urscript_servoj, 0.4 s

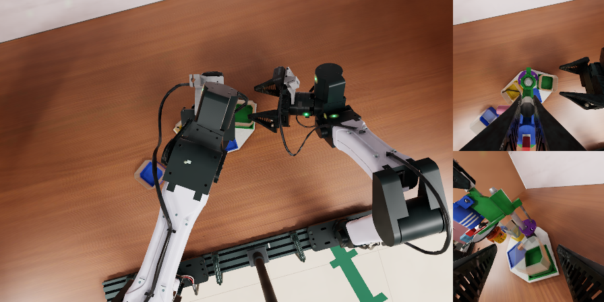R joints 1 108 50 20 -64 -5, 394 -93 119, 33 90 -28, 77 -43 -47, 93. L joints -34 106 104 -61 -9 -18, 384 23 229, 47 -13 -87, -24 -97 1, 18. Camera 263 22 888, 4 -1 -100, -26 -97 0
servoj([0.0101, 1.8881, 0.8654, 0.3498, -1.1221, -0.0885]) # right
rq_move(2) # right
servoj([-0.5907, 1.8488, 1.8098, -1.0651, -0.1619, -0.3101]) # left
rq_move(206) # left

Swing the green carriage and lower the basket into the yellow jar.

rq_move(0) # right
servoj([-0.5668, 1.8108, 1.8892, -1.0538, -0.1180, -0.1899]) # left
rq_move(214) # left
